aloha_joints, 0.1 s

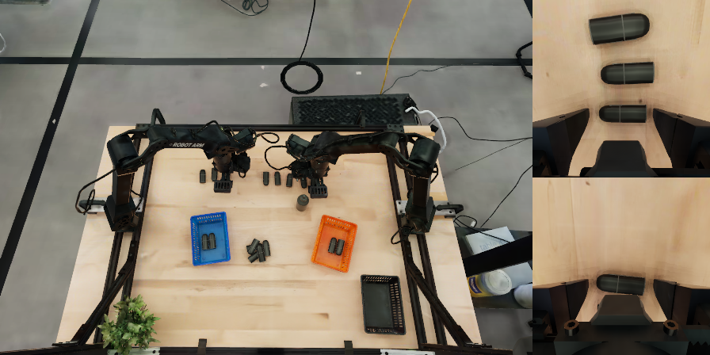R joints -26 113 69 -46 0 -28, 155 -155 13, -1 -1 -100, -100 -3 1, 69. L joints 31 116 74 -48 -1 32, 172 150 14, 0 1 -100, 100 -3 0, 69. Camera -292 8 1031, 41 0 -91, 0 -100 0
[0.549, 2.029, 1.291, -0.846, -0.016, 0.553, 0.86, -0.462, 1.977, 1.212, -0.800, -0.005, -0.485, 0.87]

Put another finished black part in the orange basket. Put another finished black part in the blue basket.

[0.549, 2.027, 1.286, -0.840, -0.016, 0.553, 0.35, -0.462, 1.971, 1.203, -0.789, 0.000, -0.493, 0.36]
